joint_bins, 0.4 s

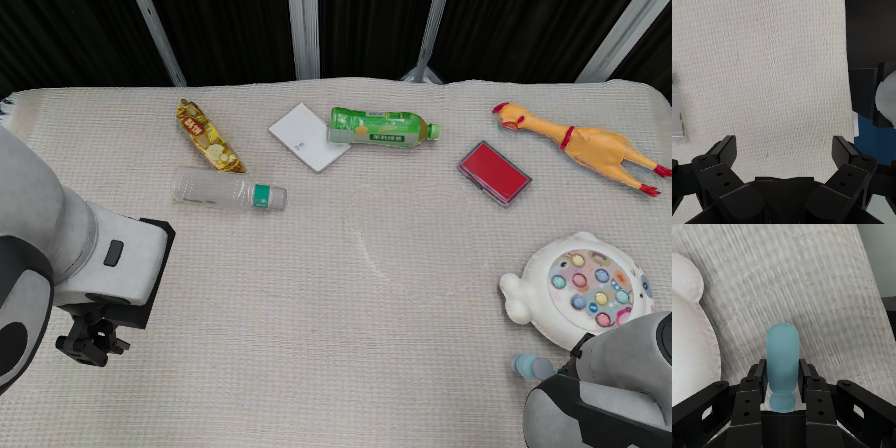R joints -20 2 1 -166 -14 167 57, 325 -351 51, -2 -5 -100, -96 29 0, 26. L joints -1 -41 -1 -155 0 111 46, 319 241 311, -3 0 -100, -100 4 3, 85. Camera 219 -6 854, 38 5 -92, 12 -99 -1

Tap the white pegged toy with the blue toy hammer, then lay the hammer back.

129 139 124 130 115 136 138 1 128 128 128 128 128 128 128 255
